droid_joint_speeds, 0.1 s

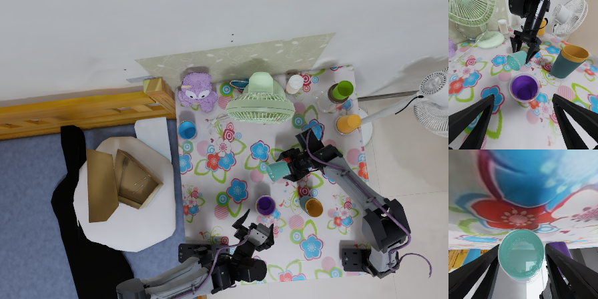R joints 31 132 94 -47 -38 100, 331 7 33, -25 57 -78, -92 -39 1, 63. L joints -78 47 17 -12 -39 -29, 152 103 130, 74 -44 -52, -51 -86 -1, 89. Camera 329 162 1057, 7 7 -99, 1 -100 -7

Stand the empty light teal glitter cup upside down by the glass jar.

[0.00, -0.12, 0.12, -0.26, 0.00, 0.00, 0.32, 0.00, 0.00, 0.00, 0.00, 0.00, 0.00, 0.00]
